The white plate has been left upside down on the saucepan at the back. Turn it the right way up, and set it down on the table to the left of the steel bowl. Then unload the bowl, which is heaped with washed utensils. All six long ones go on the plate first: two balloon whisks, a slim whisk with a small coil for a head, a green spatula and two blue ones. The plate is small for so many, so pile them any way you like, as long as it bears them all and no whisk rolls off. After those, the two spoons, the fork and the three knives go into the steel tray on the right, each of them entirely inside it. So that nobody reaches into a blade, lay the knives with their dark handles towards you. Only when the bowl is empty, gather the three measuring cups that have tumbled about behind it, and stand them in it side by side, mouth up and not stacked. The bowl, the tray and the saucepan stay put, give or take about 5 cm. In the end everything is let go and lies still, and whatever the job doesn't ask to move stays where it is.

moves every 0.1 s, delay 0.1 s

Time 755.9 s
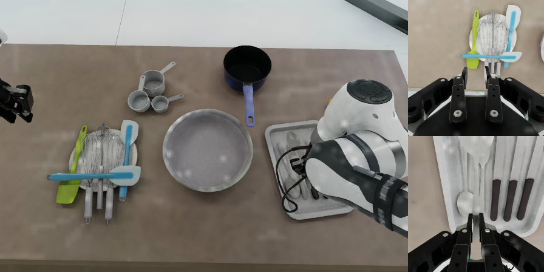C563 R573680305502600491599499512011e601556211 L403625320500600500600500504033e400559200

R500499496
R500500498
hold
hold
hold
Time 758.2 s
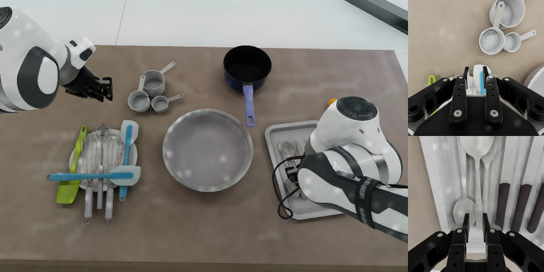C563 R573691304502599489599500513021e600556215 L431669365521596520598479498023e400562242

R504424505505501501500 L515542533
R509417506508501501500 L509540525
R514418506509501501500 L506539520
R521423510508502500505 L503526514
R528428514505502499505 L501513509
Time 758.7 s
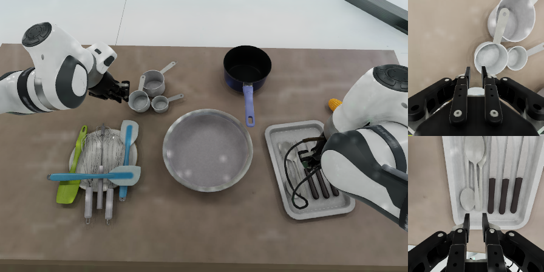C563 R575663307498600497599502512021e604556202 L436685373522596520598478499023e401569256

R535434520503503498506 L499502506
R540438526501503498500 L498496504
R544441530500504497500 L498496503
R546442531500504496500 L498497502
R546442533499504496500 L498498501
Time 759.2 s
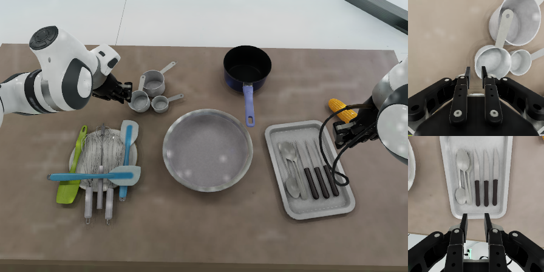C563 R587638313496600501600504508027e605557196 L436686374521596520598479498023e402570259

R546444535499505495500 L499498500
R536462528498504495500 L498499500
R525481521498502494500 L498499500
R516496514497501494500 L498499500
R512502509498501494500
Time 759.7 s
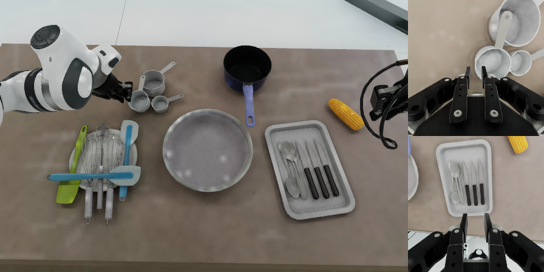C563 R595624320495600501600505504027e605557199 L436686375520596520598480498023e402570259

R511502506498501495500
R512500505499501495500
R509499504499501496500
R506499503499501497500
R502499502
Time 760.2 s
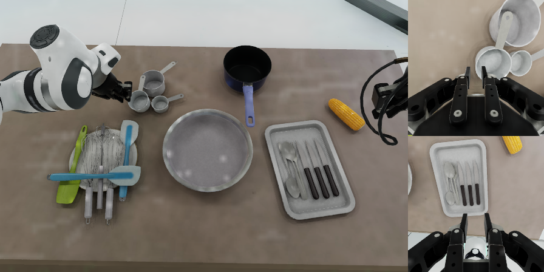C563 R598624321500600500600500505027e604556202 L436686375520596520598480498023e401570259

R500500501
hold
hold
R498500499
hold
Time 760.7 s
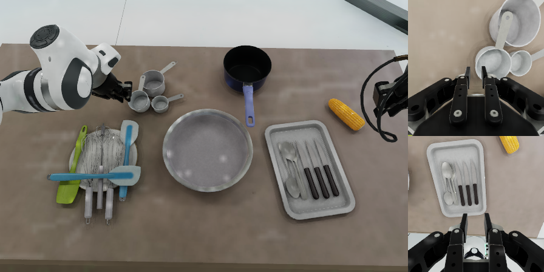C563 R599624322500600499600500504027e604556203 L436686375520596520598480498023e401570259

hold
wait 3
L502505502
L503511505
L504515507
L505519509
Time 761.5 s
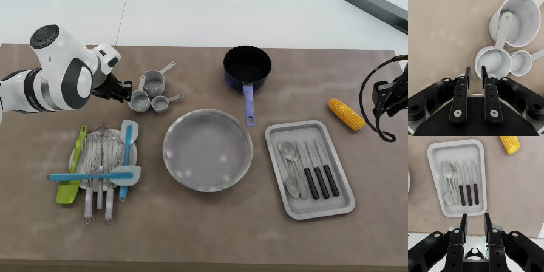C563 R598624322500600499600500504027e605556203 L436686375520596520598480498023e401570260

L506521510
L506521511
L506521511
L506520510
L506516508
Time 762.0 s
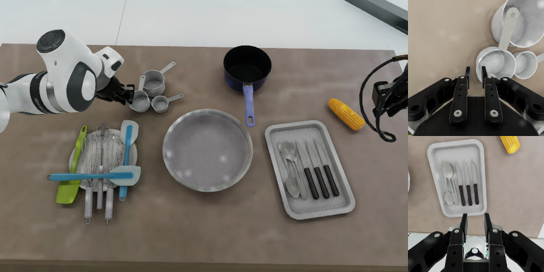C563 R598624322500600499600500504027e605556203 L436691375520596520598480498023e402572262

L505512507
L504509506
L504507506
L503507506501499500477
L503507506501499500477
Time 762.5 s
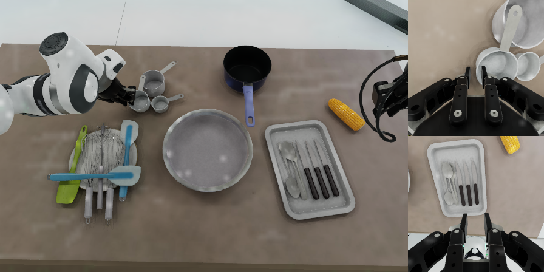C563 R598624322500600499600500504027e605556203 L437693376520596520598480498021e402573263

L503507506501499500479
L503507505500500500495
L502508503
L501508502
L500508500
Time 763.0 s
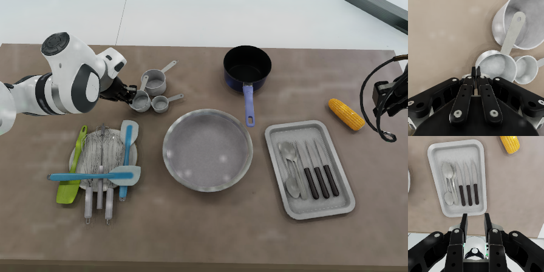C563 R598624322500600500600500504027e605556203 L438693377521596521598479498004e402573264

L499507499
L499507498
L498507497
L497499493
L497492490
L496476487
L495461484
L498442485
L501427486
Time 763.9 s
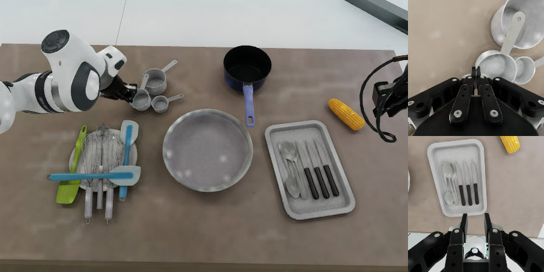C563 R598624322500600499600500504027e605556203 L438688377521596521598479498004e402572261

L518428479
L533437472
L549458460
L557475451499500500496
L559488445
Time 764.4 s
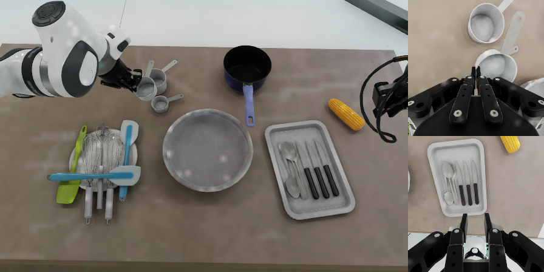C563 R598624322500600499600500504027e605556203 L452669371521596521598479499004e404566252

L557492442
L554492444501499501496
L552491446
L552491446
L551492447502498501496
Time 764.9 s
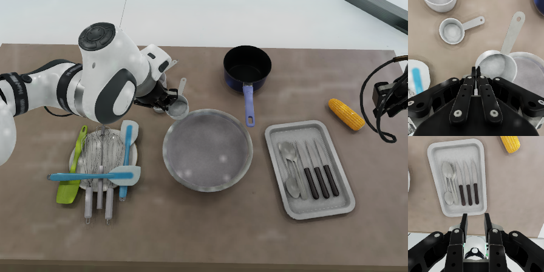C563 R598624322500600499600500504027e605556203 L478670352521596519598479499004e408564245

L551493448
L551493450
L550497451
L549500453
L540514459489498507496
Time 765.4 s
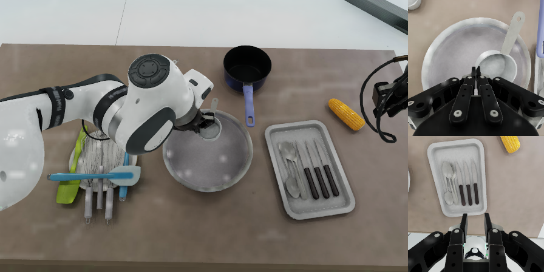C563 R598624322500600499600500504027e605556203 L501670333520596520598479501004e413564244

L533528466476498512496
L519524482478498511496
L514515499486499506496e517518531
L507507506493500502496
L500499502497500502496
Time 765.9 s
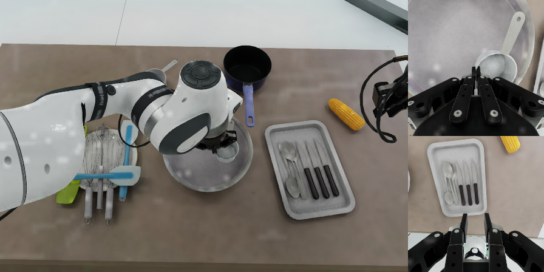C563 R598624322500600499600500504027e605556203 L510680325510599502599490506004e418569250

L498492497
L497489494
L496490495
L495492496
L495495496
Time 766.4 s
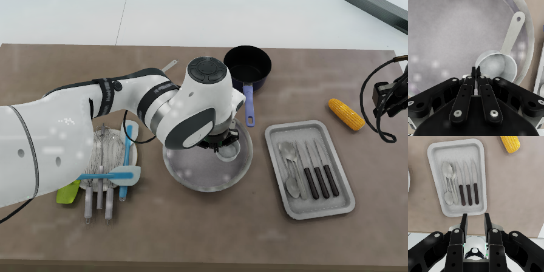C563 R598624322500600499600500504027e605556203 L510678325508600501599492506004e420570252

L497498497
L498500496
L499502496
L500503496
L500502497
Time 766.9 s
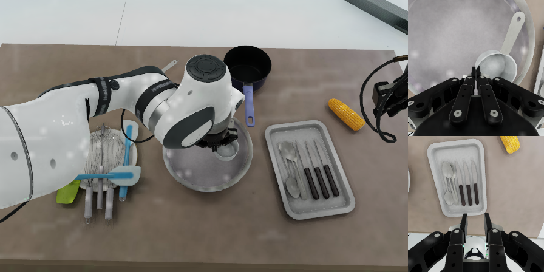C563 R598624322500600499600500504027e605556203 L509678325508600501600492506004e419569251

hold
hold
L501499502
L502499502
L502500502
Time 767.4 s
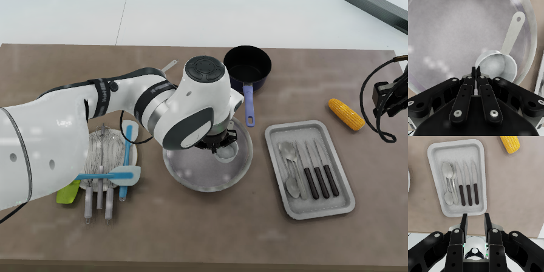C563 R598624322500600499600500504027e605556203 L509677324508600500600492506004e419569251

L502501501
hold
hold
hold
hold
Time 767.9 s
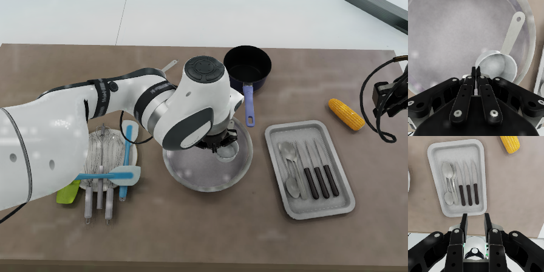C563 R598624322500600499600500504027e605556203 L509678324509600501599491506004e419569251

hold
L501515500499497500496
L501529499499494500496
L501538499499493500496
L502542499500493500496
L504537501500494500496
L504530502500496501496
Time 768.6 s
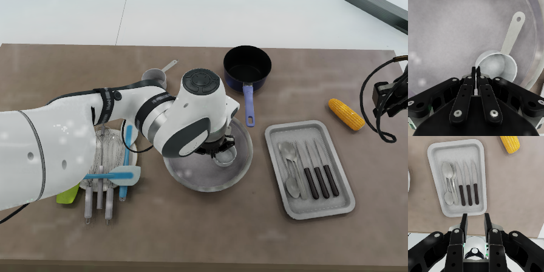C563 R598624322500600499600500504027e605556203 L508689323510599500599490510004e421571253

L503523504501497501496
L503519505501497502496
L502513505502497502496
L502510505502498502496
L501509504501498502519
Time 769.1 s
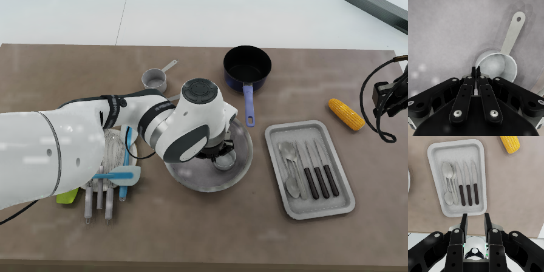C563 R598624322500600499600500504027e605556203 L509692323511599499599489511004e422572255

L501509504501498502519
L501509504501498502519
L501509504501498502506
L501507504502499502500
L502504504
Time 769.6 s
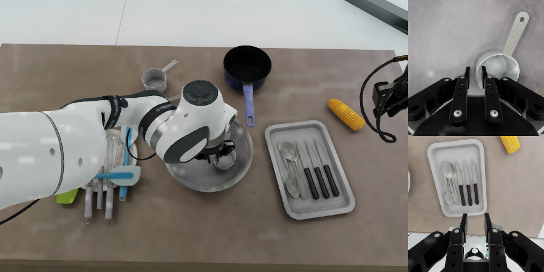C563 R598624322500600499600500504027e605556203 L509694323510600500599490512023e422573256

L503501503
L502498503
L502497502
L501498501
hold
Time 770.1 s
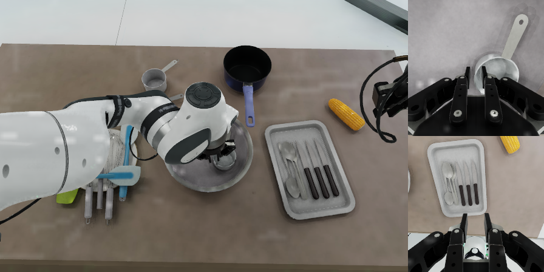C563 R598624322500600499600500504027e605556203 L509695324510600502599490512023e422573256

L499477499
L499455499
L492436504499500499500
L483423507499501496500
L467433516499502495500
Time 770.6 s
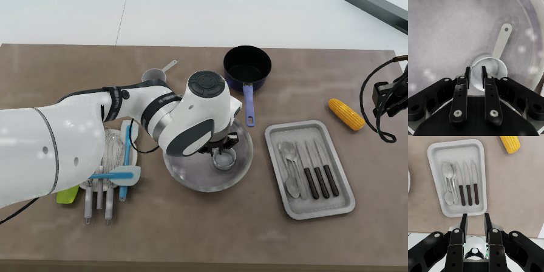C563 R598624322500600499600500504027e605556203 L510682328510599503599490513023e420571254

L454449523498503495500
L445473530497504496500
L443490534496505496500
L444500537496505497500
L446503538496505497500
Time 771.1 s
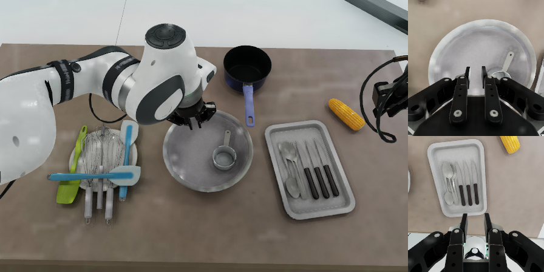C563 R598624322500600499600500504027e605556203 L490670344511599505599488511023e413568251

L450503539496505496500
L453503540496506496500
L453503542496506496500
L454503543496506496500
L458509540496506495500
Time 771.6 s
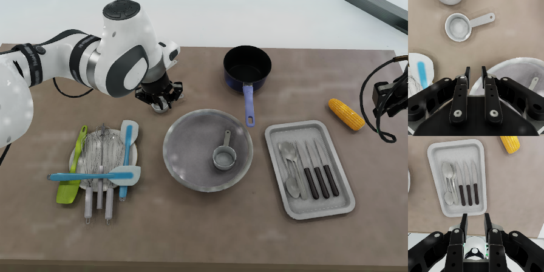C563 R598624322500600499600500504027e605556203 L468672362510599504599490507023e409571258

L462515537496505495500
L474525528496504495500
L484532519497504495500
L493537512497504495500
L498539509498503495500
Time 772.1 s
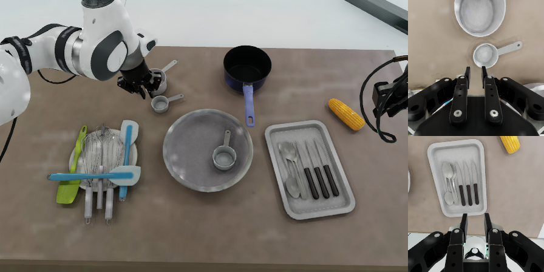C563 R598624322500600499600500504027e605556203 L455682373510599501599490506023e407576267

L501527506499503495500
L502514504500503495500
L502502502501503496500
L502495501501503496500
L502493500501502496500
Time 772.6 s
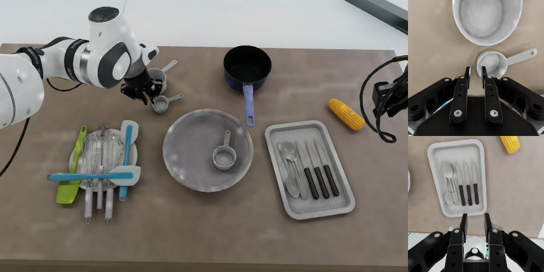C563 R598624322500600499600500504027e605556203 L455690375511599500599489505023e407580271

L502494500500502496500
L502495498500502496500
L501496498500501497500
L500497497
L500497497
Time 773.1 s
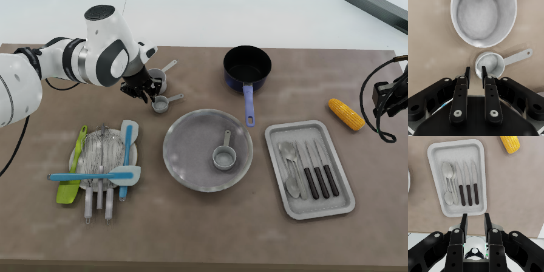C563 R598624322500600499600500504027e605556203 L456689376514599500599486503023e407580271

L500498496
L500500496
L500501496
L500501497
hold
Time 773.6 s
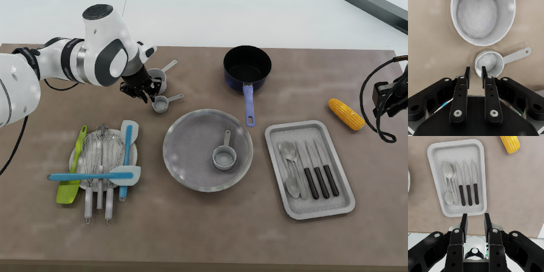C563 R598624322500600499600500504027e605556203 L456689375515599500599485503023e407580271

hold
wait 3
L502506502
L504511505
L504516505
L505519506
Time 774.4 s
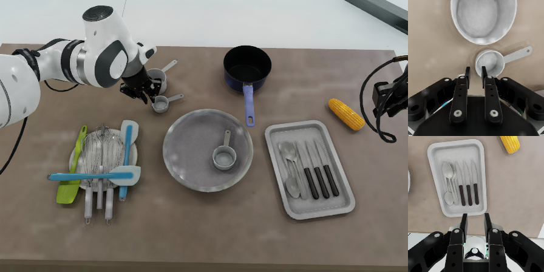C563 R598624322500600499600500504027e605556203 L456689375515599501599485503023e407580271

L505521506
L506521506
L506520506
L506519505
L504515504
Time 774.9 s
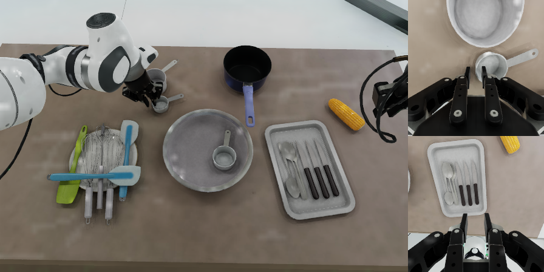C563 R598624322500600499600500504027e605556203 L456694375515599500599485504023e407581272

L503511503
L502508504
L502507504
L502506504500501501476
L502506504500501501476
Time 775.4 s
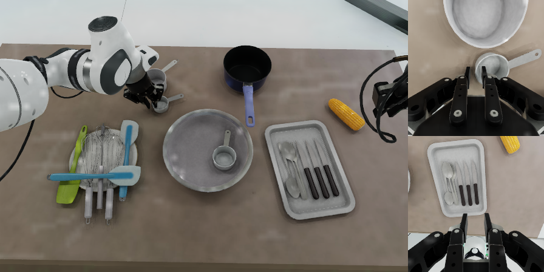C563 R598624322500600499600500504027e605556203 L457696375515599500599485504013e407582273

L502506504500501501479
L502506504500500501495
L501506505500500501495
L501505505
L501505504
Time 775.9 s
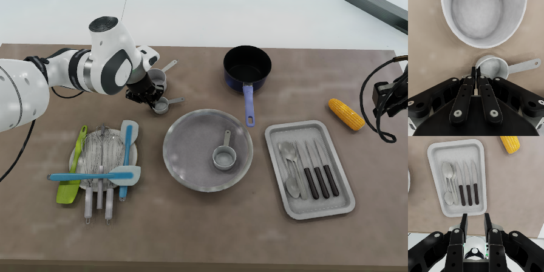C563 R598624322500600499600500504027e605556203 L457696375516599500599484503004e407582273

L499505503
L498505501
L497505500
L496498497
L495490493
L494475491
L493460488
L495442487499501502496
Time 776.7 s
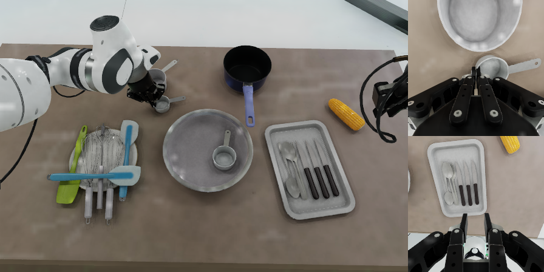C563 R598624322500600499600500504027e605556203 L458694376516599501599484503004e407581272

L497429486499502502496
L508429475499508501496
L518435464499513501496
L528455447499520500496
L533472435499524500496
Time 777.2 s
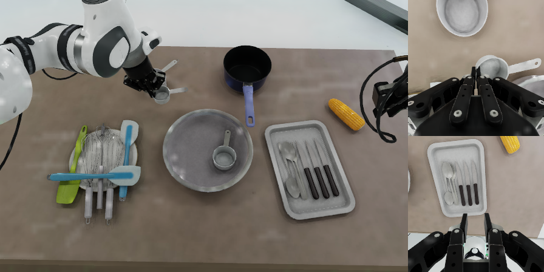C563 R598624322500600499600500504027e605556203 L464674370515599500599485492004e408575265

L534485426498526500496
L533491420498526501496
L531492420499526500496
L530492420499526500496
L529494422500526500496
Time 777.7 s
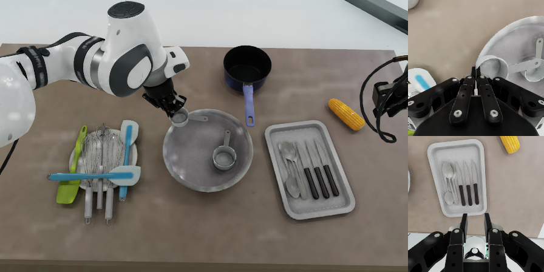C563 R598624322500600499600500504027e605556203 L480673346513599493590486458004e410569255

L529496424500526499496
L526512432501521499496
L522526439501517499496
L509523458501510499496
L499513474500505499496
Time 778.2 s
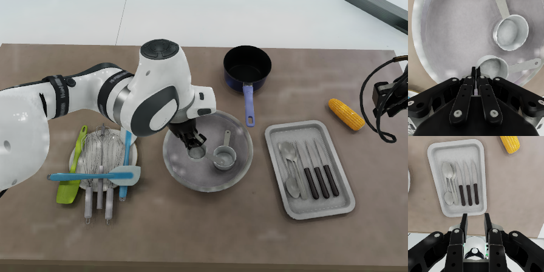C563 R598624322500600499600500504027e605556203 L493679323510599490575486435004e412566248

L492501488
L491494495
L492492496
L492492496
L493492495
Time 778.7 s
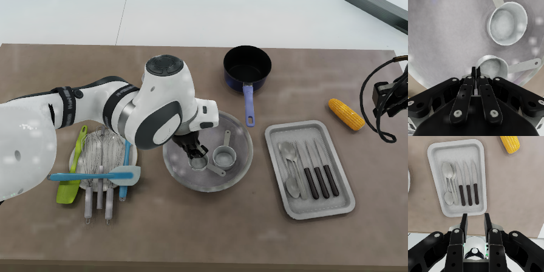C563 R598624322500600499600500504027e605556203 L492681321511599489574485434004e413565247

L494494495
L496496495
L498498496
L500500498
hold
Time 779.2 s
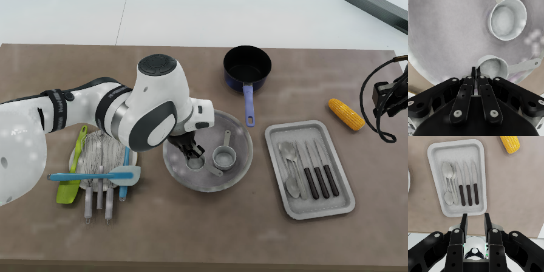C563 R598624322500600499600500504027e605556203 L490679320511599490574485434004e412564244

L502502501
L502502501
L502502501
L502502501
L502502501
L502502501
L502502501
L502502502
L502502502
L502501502
L502500501
L502499501
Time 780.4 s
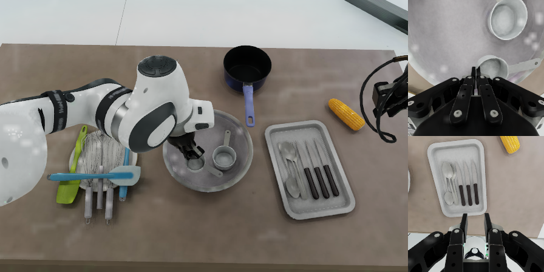C563 R598624322500600499600500504027e605556203 L490680319511599490574485434004e412564244

L501499501
L501498502
hold
hold
hold
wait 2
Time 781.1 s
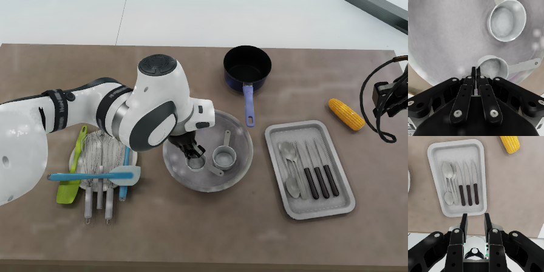C563 R598624322500600499600500504027e605556203 L491680320512599490574485435004e412565245

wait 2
L498514498500495501496
L498528497500490501496
L498537497500488501496
L497542498501488501496
L497536499501492501496
L496529500502495502496
L496521501503496502496
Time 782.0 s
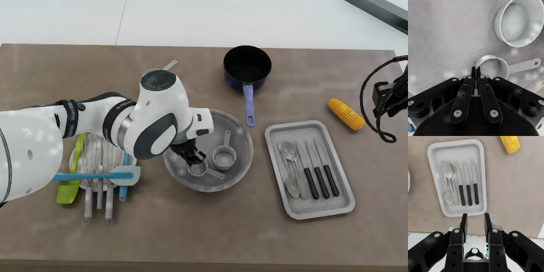C563 R598624322500600499600500504027e605556203 L491692319514598488580482442004e413567250

L496517502503497503496
L495512502504498503496
L495508502504498503496
L495506501504498503519
L494506500504498504519
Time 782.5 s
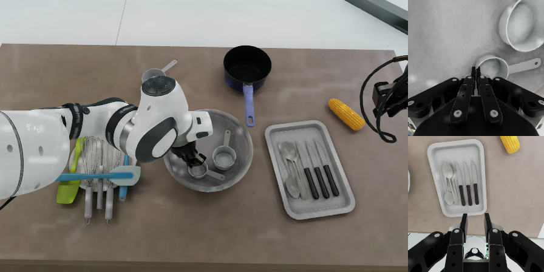C563 R598624322500600499600500504027e605556203 L492695319515598488580481443004e413568252

L494506500504498504519
L495505501504499503506
L496504500503499502500
L497502500
L497500500
